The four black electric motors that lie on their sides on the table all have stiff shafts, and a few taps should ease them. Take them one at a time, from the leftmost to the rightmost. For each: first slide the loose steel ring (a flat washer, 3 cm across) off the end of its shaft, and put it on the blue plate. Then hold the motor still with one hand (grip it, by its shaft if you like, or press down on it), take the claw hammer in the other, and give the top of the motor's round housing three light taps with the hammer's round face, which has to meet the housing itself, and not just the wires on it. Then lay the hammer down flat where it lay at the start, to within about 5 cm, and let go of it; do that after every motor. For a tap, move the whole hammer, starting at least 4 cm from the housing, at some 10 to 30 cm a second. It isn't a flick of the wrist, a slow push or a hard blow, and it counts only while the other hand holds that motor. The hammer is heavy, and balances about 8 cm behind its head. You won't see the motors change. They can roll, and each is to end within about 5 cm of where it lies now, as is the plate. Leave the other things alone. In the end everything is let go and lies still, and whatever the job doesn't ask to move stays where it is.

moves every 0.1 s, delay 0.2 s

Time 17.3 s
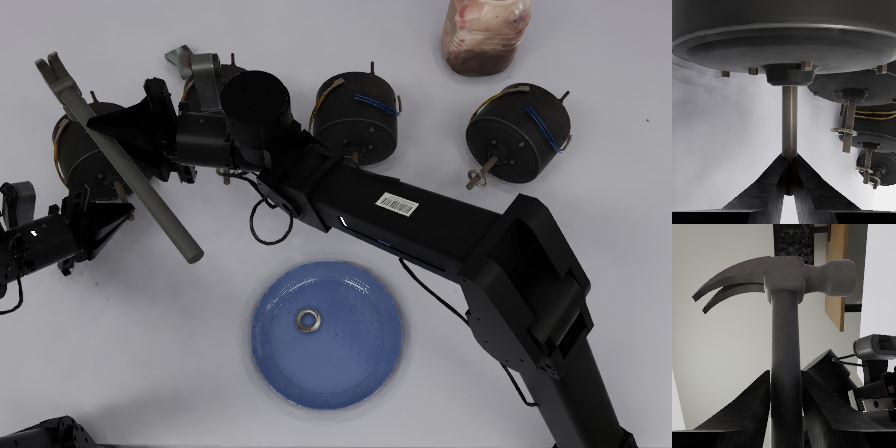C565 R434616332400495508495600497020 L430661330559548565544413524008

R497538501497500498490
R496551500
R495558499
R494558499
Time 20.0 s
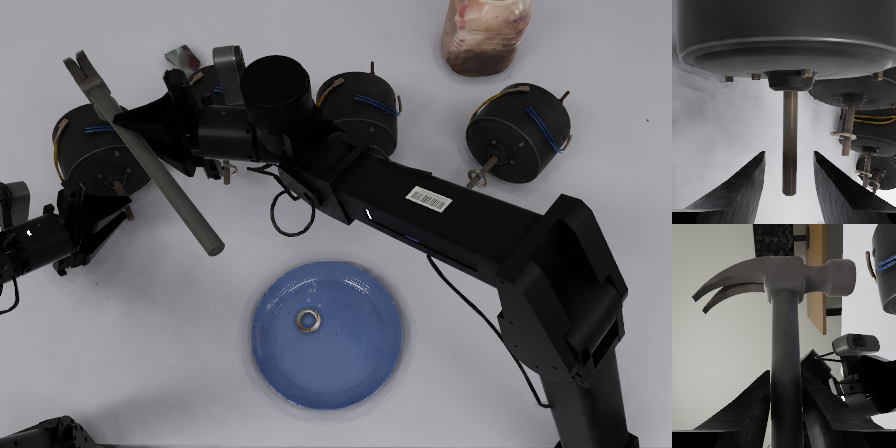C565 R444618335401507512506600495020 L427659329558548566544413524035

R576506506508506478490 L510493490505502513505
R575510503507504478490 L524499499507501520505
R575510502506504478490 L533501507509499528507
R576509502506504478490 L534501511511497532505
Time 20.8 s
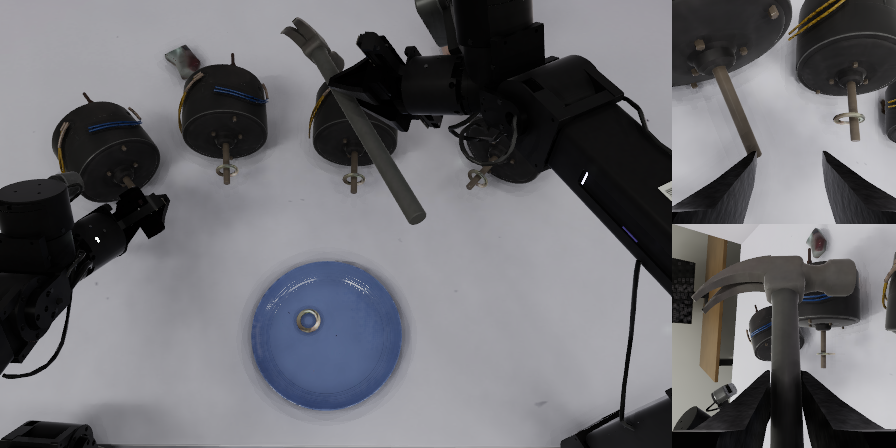C565 R502617347421548537554584508020 L442656329528560575583446512046

R573504501505503480490 L528498512513495533507
R573504501505503480490 L526497511512496531500
R573506501505503480490 L517498507508497522500
R572508501505503480490 L510498504505498515500
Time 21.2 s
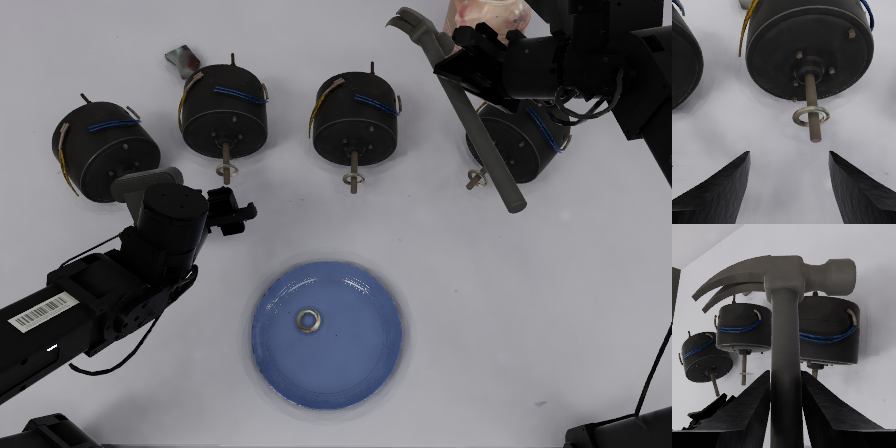C565 R532617352440563549575565508020 L456656334502556583598483509055

R570513501505502481490 L503500502502499508500
R569517502504502481490 L501501500501500504500
R567525503504503482490
R565531504504503482490
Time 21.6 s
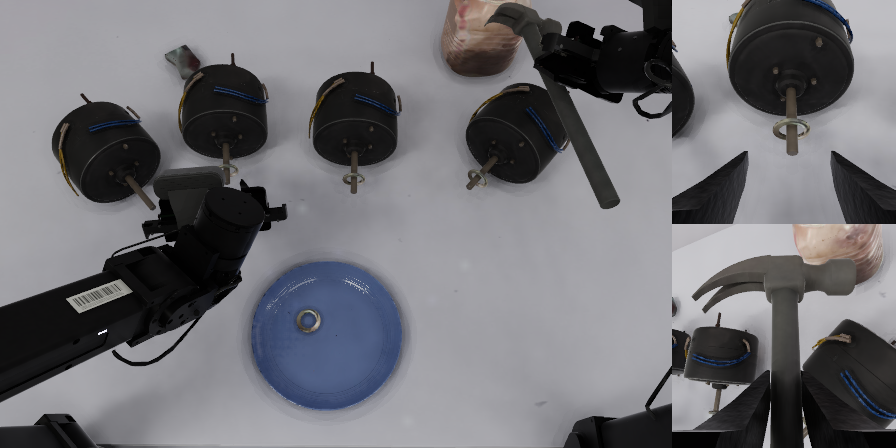C565 R562620356462571560590543506020 L460655336491551586599499511056

R563538505504503483490 L499502499
R562539507505502483490 L499503499
R559543508505502484490 L499503499
R558544508506503484490 L499502499
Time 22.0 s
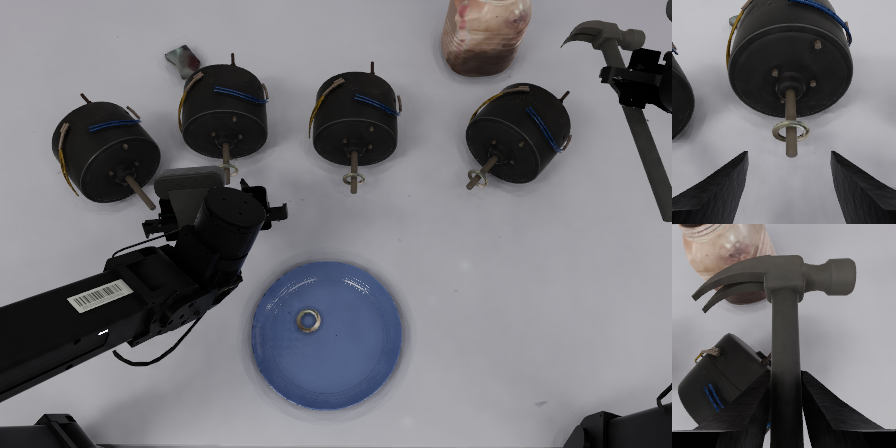C565 R588631359485573566598520500020 L461655336491550586599499511056

R539547505505502488490
R521548502504500491490
R498549499502498496490
R486549497501497499490
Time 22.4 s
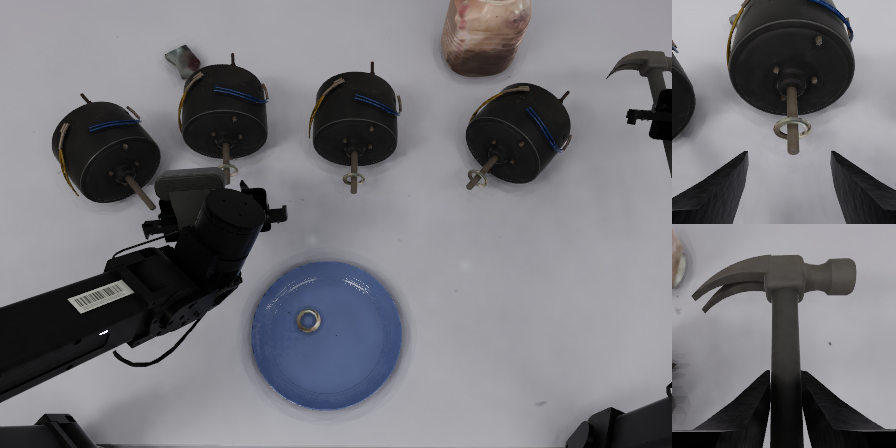C565 R609649361503570571600502494020 L460656336491550586599500510056

R484545496
R485542496
R491530498
R495521499
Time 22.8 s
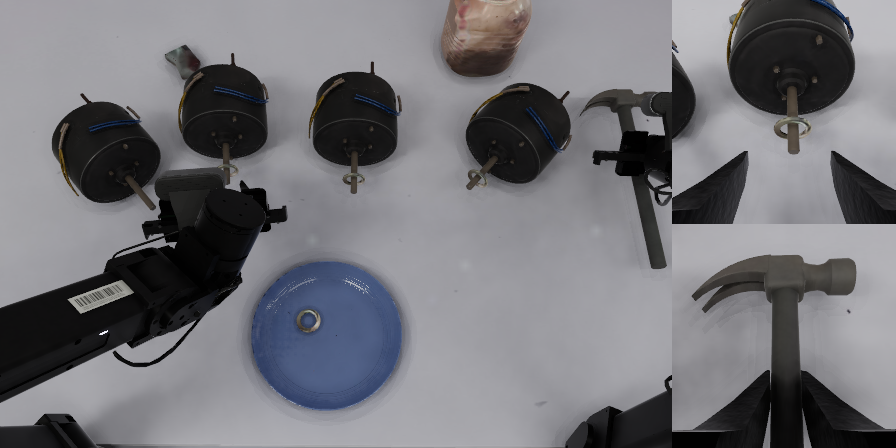C565 R605667359504570571600499496020 L460656336491550586599500510056

R496510500501499501525
R496505500501499501525
R495508496498499502519
R491520487492499505500
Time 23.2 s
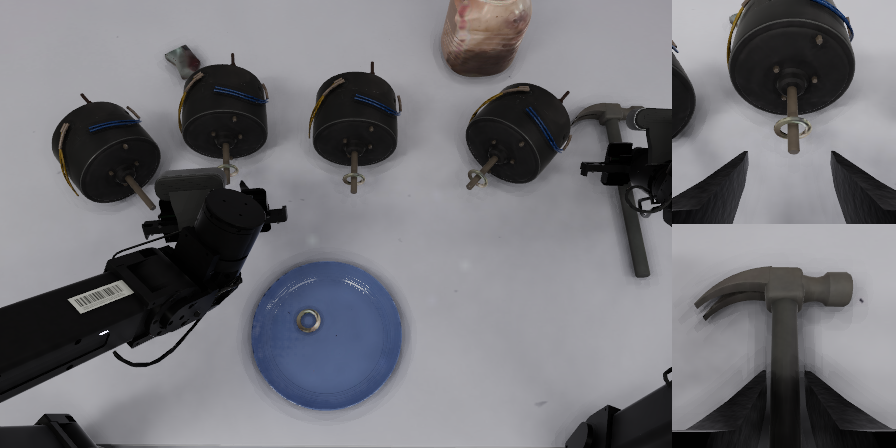C565 R605670361505565575600497496032 L460656336491550586599501510056

R491523485491499505500
R491524485491499505500
R493520487492500504500
R495512492495500503500
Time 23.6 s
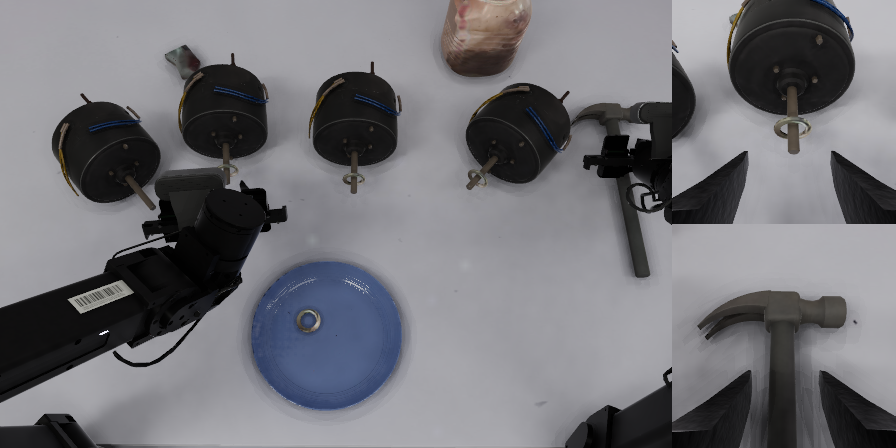C565 R605670361505564576600497496043 L460656336491550586599501510056

R497506496
R499504498
R499502499
R500501499
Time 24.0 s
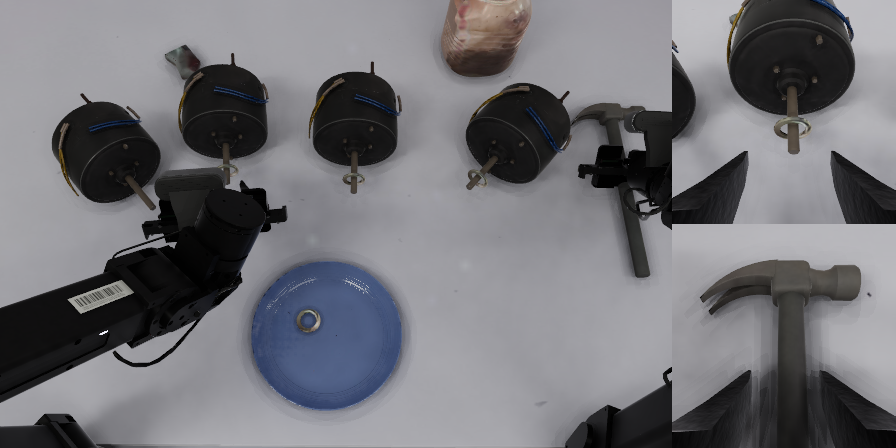C565 R604673359503568573600499497043 L460656336491550586599500510056

hold
hold
R500495498 L500504507
R500489496 L500507514
R500478493500500500508 L501511522500500500493
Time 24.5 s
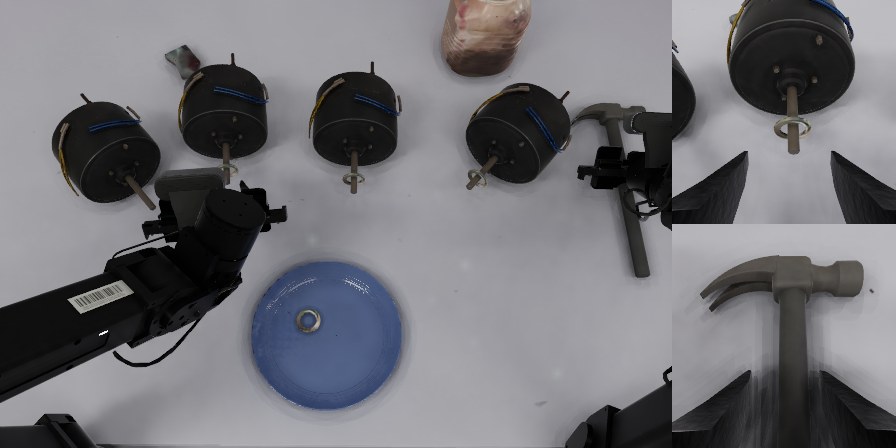C565 R604673359503569573600500497043 L460656336491550586599501510056

R501471492501500499508 L503512527500501499493
R501473493501500499508 L503512525500501499493
R500480494 L503509522
R500489496 L504504513501501499467
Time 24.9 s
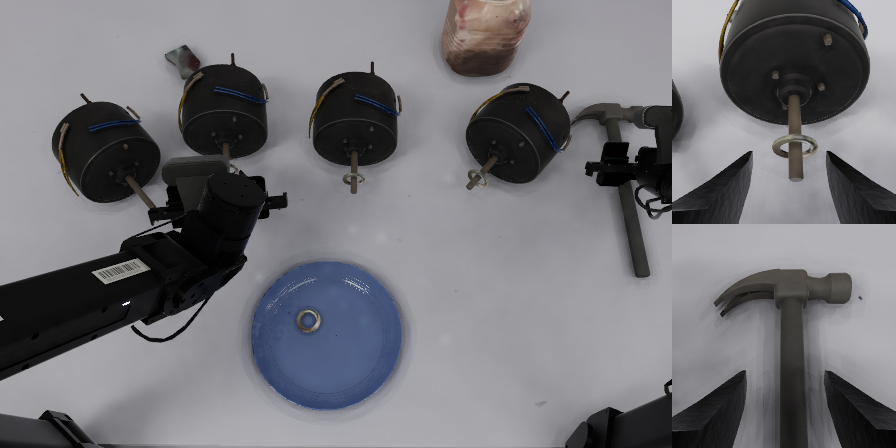C565 R604666356503569573600500496051 L459661343489551585599502511050

R501494499 L503501506501501499468
R502496501 L503500502500501499480
R502496501 L502500501500501499485
R501496501 L503498495500501500485
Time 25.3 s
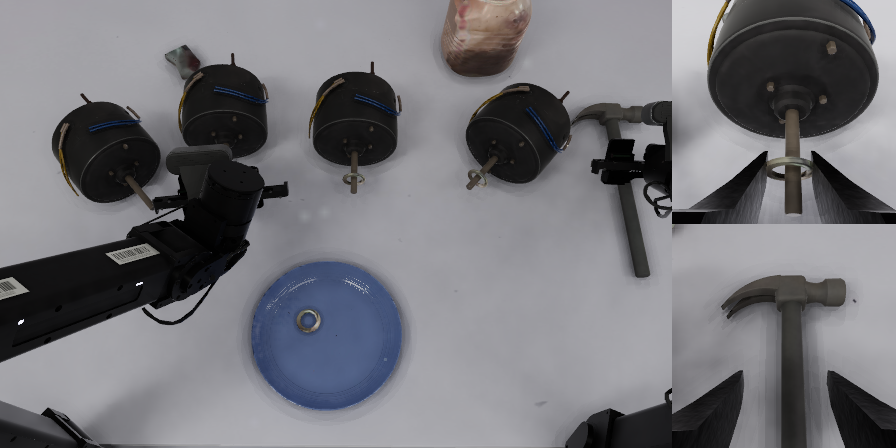C565 R603663355503569572600500496054 L459662348489550586599501511031

R501497501 L503495489500501500485
R501497501 L503495476
R501497501 L502498467
R501498501 L513501460493499499490
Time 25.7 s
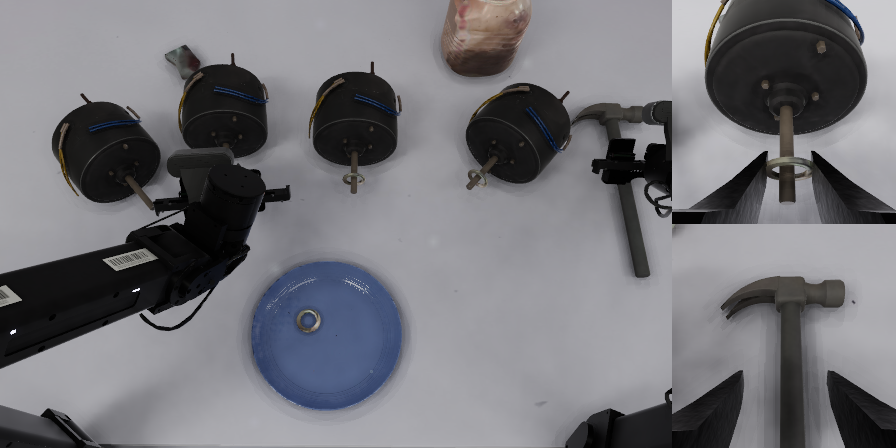C565 R604663355503569572600500496054 L460661345491550586600501510031

L522502459488498499490
L534504452481498498490
L540507446476497499490
L544509442473497499490
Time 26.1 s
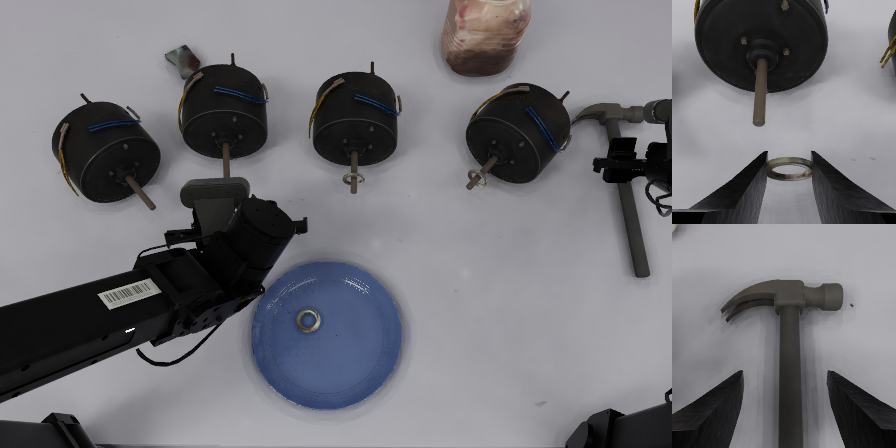C565 R604662355503569573600499497054 L469660331493558581600500508031

L543510440472497499490
L539511442474497499490
L537512445475497500490
L526517459482497501490
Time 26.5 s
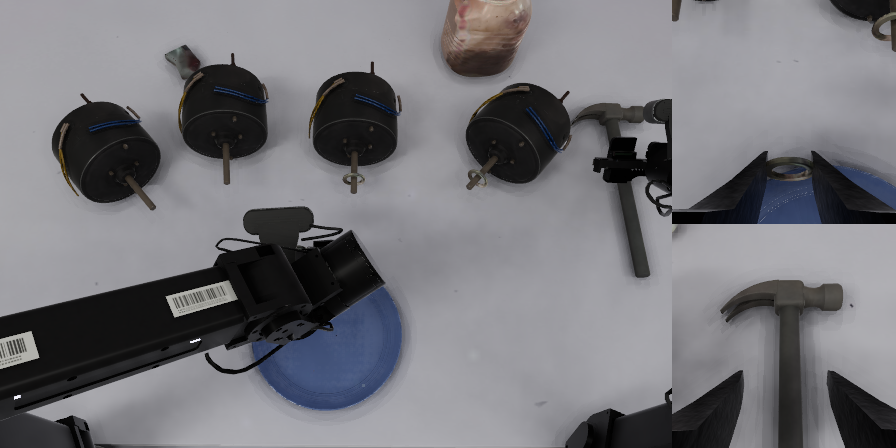C565 R604662355503569573600499497054 L489661311495580560600499508031

L516522471489498501490
L506523483495498501490
L504521489
L502513495
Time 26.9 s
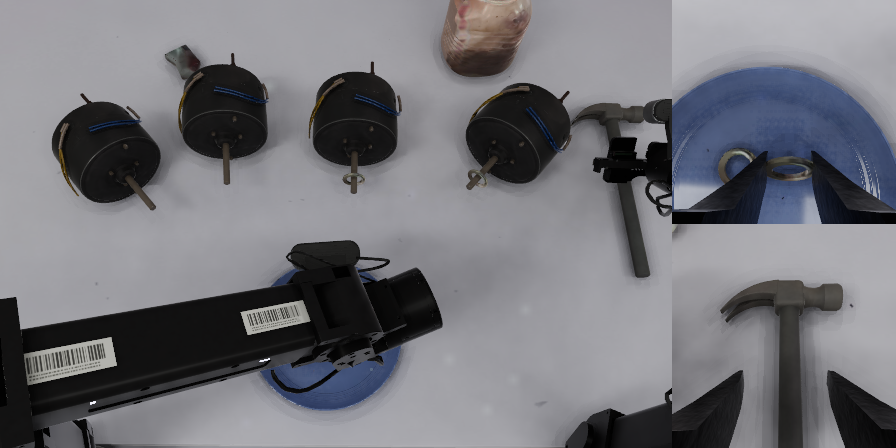C565 R604662355503569573600499497054 L499667298496590543600500510031

L500506498
L498502499
L498502499
L498502499
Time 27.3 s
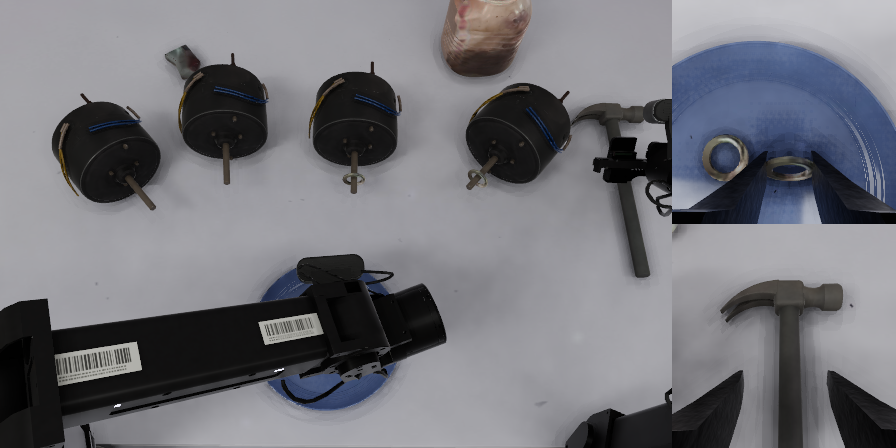C565 R604662355503569573600499497054 L501671296496590543599500510031

L498502499
L498501500
hold
hold
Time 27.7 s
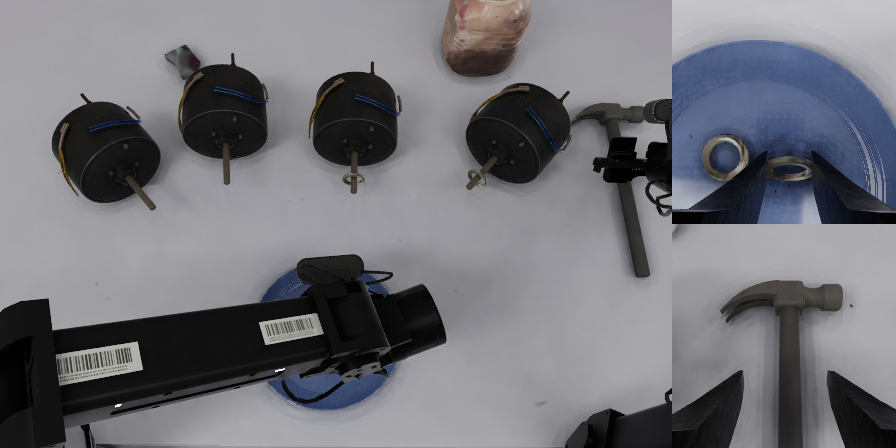C565 R604662355503569573600499497054 L501671296496590542599500511031

L499500500500500501514
L499499500500500501513
L499490501500500500510
L500480501
L489474511507499498500
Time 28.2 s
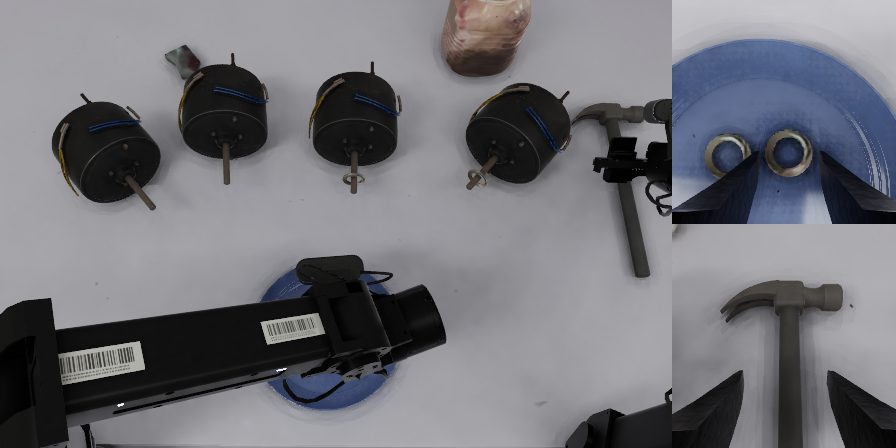C565 R604662355503569573600499497054 L500671296494591542599501511042

L478473522512499497500
L462479541523497496500
L454485553530497494500
L450486559534497492500
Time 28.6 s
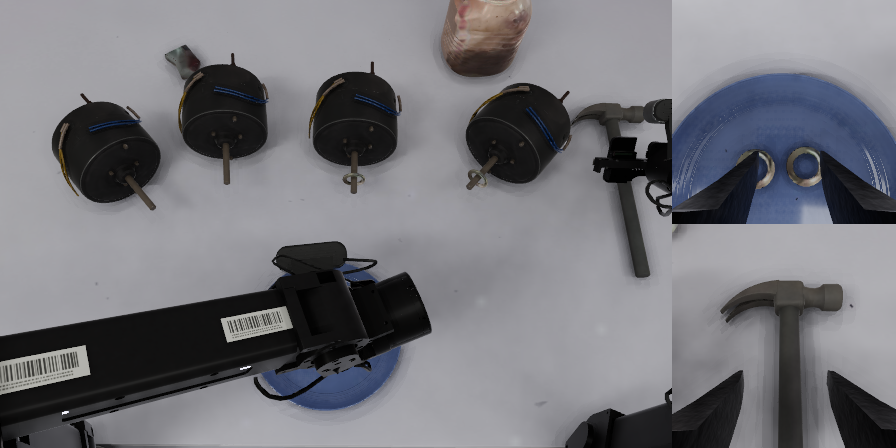C565 R604662355503569573600499497054 L494663300496586550599498513043

L452484562535497491500
L455482559534497491500
L458481556533498492500
L472481541526500494500
